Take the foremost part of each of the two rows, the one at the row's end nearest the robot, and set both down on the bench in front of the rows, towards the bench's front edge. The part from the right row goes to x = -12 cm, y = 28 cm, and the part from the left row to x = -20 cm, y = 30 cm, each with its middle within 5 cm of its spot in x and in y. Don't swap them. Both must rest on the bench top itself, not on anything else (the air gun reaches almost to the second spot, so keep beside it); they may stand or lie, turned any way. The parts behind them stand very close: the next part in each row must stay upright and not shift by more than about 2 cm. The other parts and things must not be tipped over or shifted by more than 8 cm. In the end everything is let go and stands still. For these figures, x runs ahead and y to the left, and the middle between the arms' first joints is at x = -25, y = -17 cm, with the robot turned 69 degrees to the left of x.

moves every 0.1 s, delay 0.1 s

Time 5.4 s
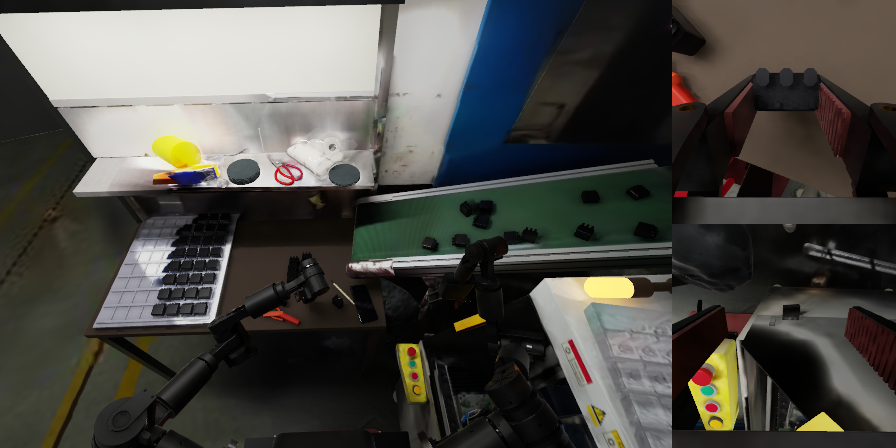C550 R594781378500600499600500506087e623749334 L469793390489598517583500555041e414731338

L525513470500481500500
L516520480499486500500e512499495
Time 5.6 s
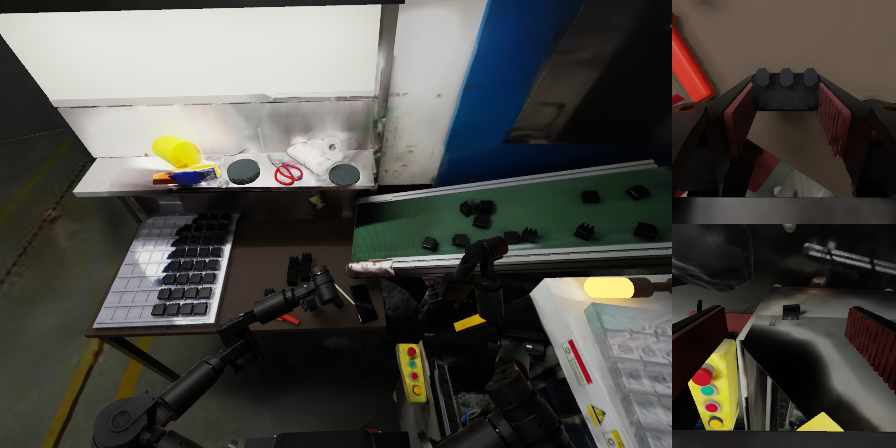C550 R594781378500600499600500506087e623749334 L475795384487598516575499566041e418731336

L506519491499492500500e501497501
L501514498
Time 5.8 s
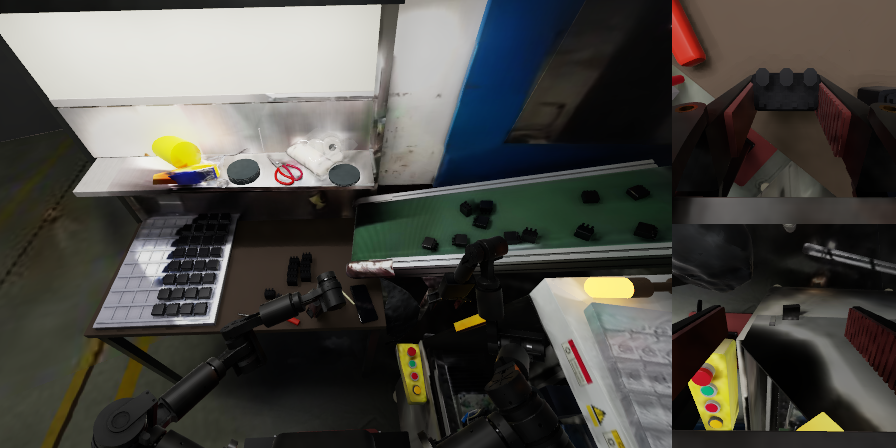C550 R594781378500600499600500506087e623749334 L475798383486598515573500569041e419731336

L499509500
L500506500
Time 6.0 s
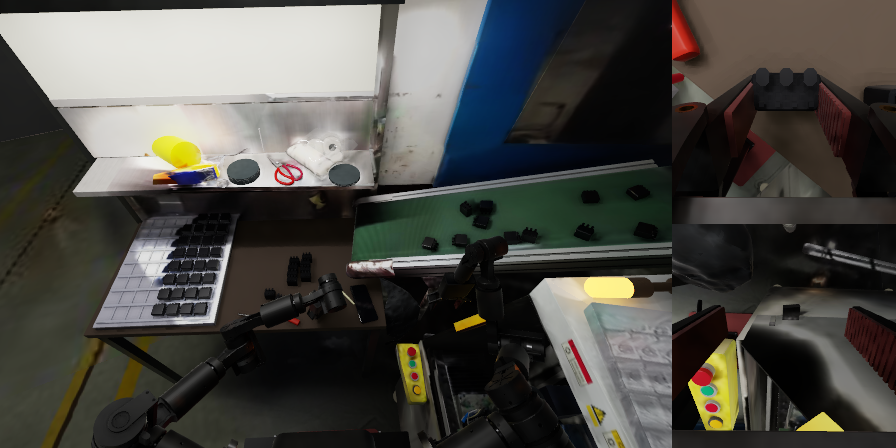C550 R594781378500600499600500506087e623749334 L475800383486598515573500569041e419731336

L500504500500500500524e495494505
L500502500500500501524e494492507
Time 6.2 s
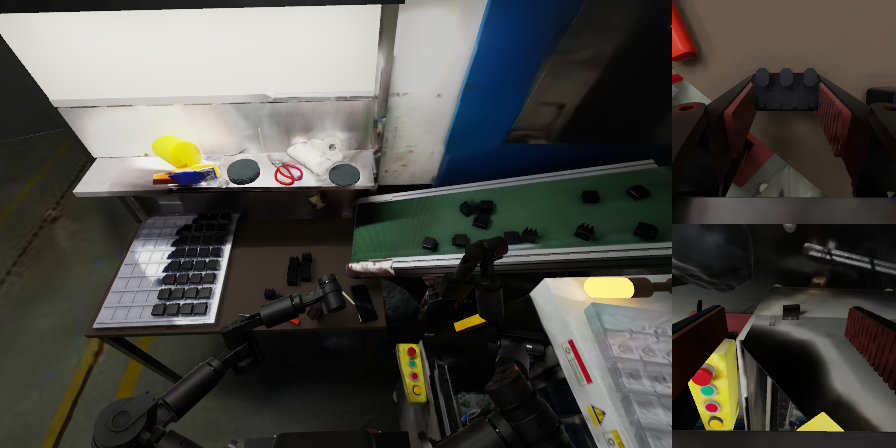C550 R594781378500600499600500506087e623749334 L475801383486598515572500569045e418730336

L498500502500500501519
L499500501500500500505
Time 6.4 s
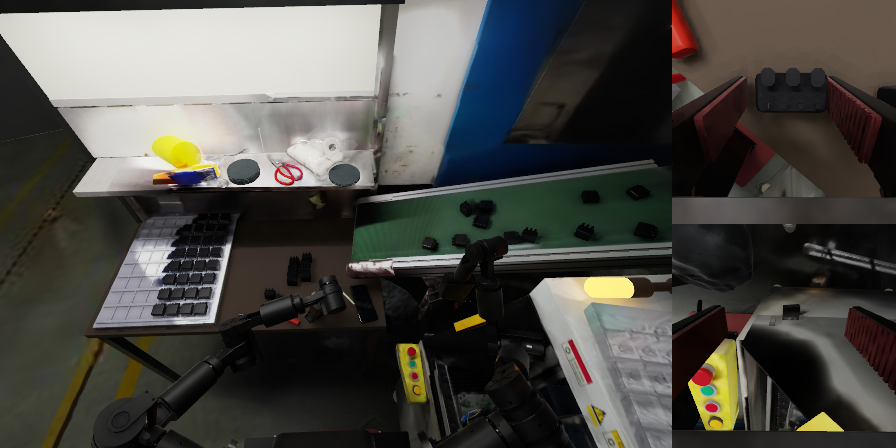C550 R594781378500600499600500506087e623749334 L475801383486598515573500569064e417729337

hold
hold
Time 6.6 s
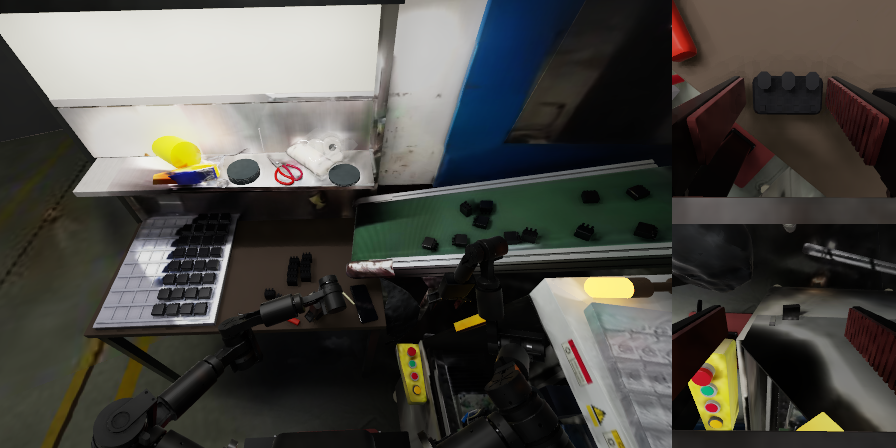C550 R594781378500600499600500506087e623749334 L475801383486598515572500569064e417729337

hold
L501489499
L501477499
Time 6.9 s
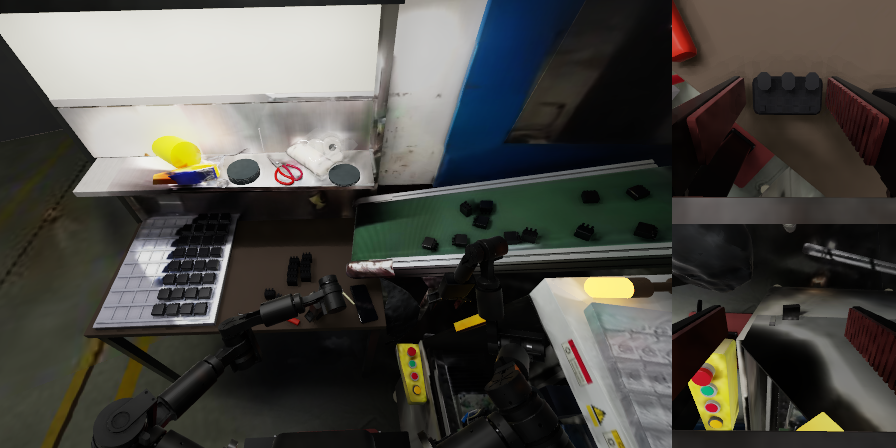C550 R594781378500600499600500506087e623749334 L475801383485598514572501569064e418728337

L500467499501499500495
L498463500501497500495
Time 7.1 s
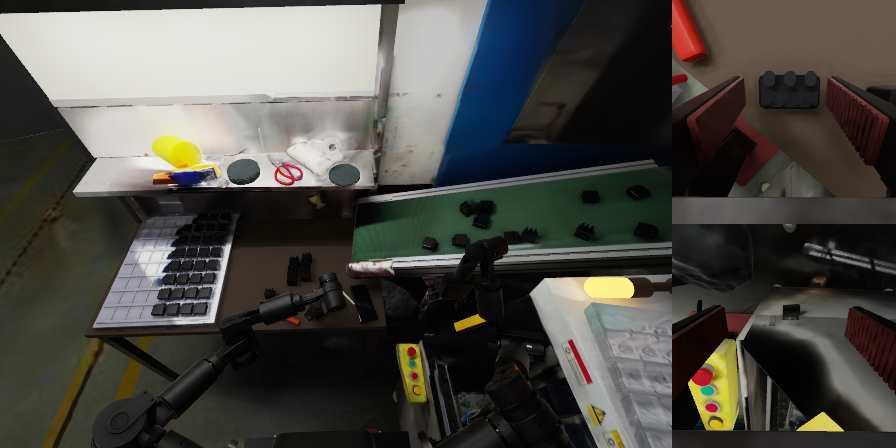C550 R594781378500600499600500506087e623749334 L474792382485598515571500570062e418725339

L484472505500492500495e489483512
L470483510500488500492e478489513
